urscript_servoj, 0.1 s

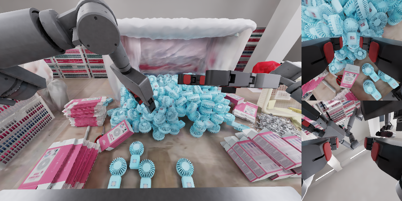R joints -1 42 16 -59 3 -94 -52, 438 -143 422, -28 94 18, -85 -33 41, 106. L joints -40 99 2 -62 -108 82 -27, 604 22 180, 42 -20 -89, -72 -67 -18, 74. Torso joints 325. Base. Head 0 35. Camera 129 -2 556, 82 -1 -58, -1 -100 0
servoj([-0.0095, 0.7390, 0.2794, -1.0238, 0.0448, -1.6362, -0.8992]) # right
rq_move(0) # right
servoj([-0.6922, 1.7254, 0.0348, -1.0821, -1.8874, 1.4317, -0.4735]) # left
rq_move(77) # left
set_torso([0.325])
set_base([0.000, 0.000, 0.0000])
set_head([-0.0001, 0.6109])

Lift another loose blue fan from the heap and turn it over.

servoj([-0.6749, 1.7307, 0.0469, -1.0832, -1.8781, 1.4164, -0.4741]) # left
set_head([0.0000, 0.6087])
